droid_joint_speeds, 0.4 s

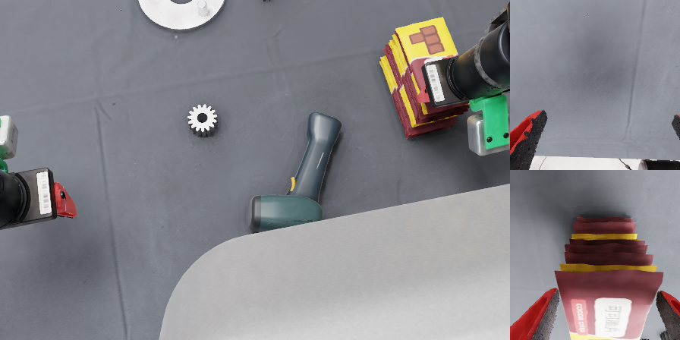R joints 28 129 -51 -26 -85 -101, 399 -252 120, 20 0 -98, -2 100 0, 67. L joints -35 124 -47 7 88 -76, 332 276 162, -1 -1 -100, -3 -100 1, 92. Camera 156 57 785, 27 -6 -96, -22 -98 0

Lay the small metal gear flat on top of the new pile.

[0.16, 0.09, 0.03, 0.12, -0.05, 0.03, 0.15, 0.00, 0.00, 0.00, 0.00, 0.00, 0.00, 0.06]
